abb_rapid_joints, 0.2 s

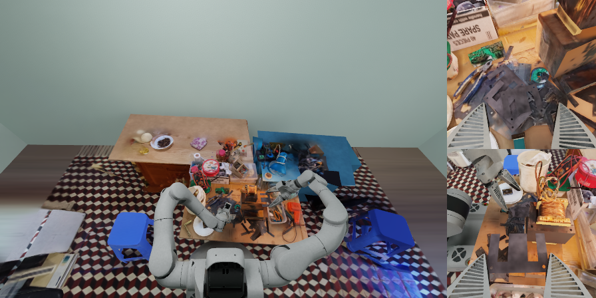R joints 66 -69 -146 -73 51 19 72, 463 -330 288, -4 58 -82, 100 2 -3, 100. L joints -49 11 142 -125 -134 -25 54, 426 -38 135, 49 -17 -86, -40 -91 -5, 113. Camera -69 18 1460, 65 -2 -76, -1 -100 2
T_ROB_R: MoveAbsJ [65.8,-68.7,-146.4,-73.0,50.5,19.5,72.0], vmax, fine, tool0;
T_ROB_R: g_MoveTo 100.0;
T_ROB_L: MoveAbsJ [-48.8,11.3,141.9,-124.6,-134.3,-24.6,53.6], vmax, fine, tool0;
T_ROB_L: g_MoveTo 112.9;

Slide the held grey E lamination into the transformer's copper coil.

T_ROB_R: MoveAbsJ [62.0,-65.2,-144.8,-68.2,53.3,19.8,71.8], vmax, fine, tool0;
T_ROB_R: g_MoveTo 96.4;
T_ROB_L: MoveAbsJ [-45.2,7.2,141.8,-121.3,-137.3,-30.8,55.5], vmax, fine, tool0;
T_ROB_L: g_MoveTo 114.0;
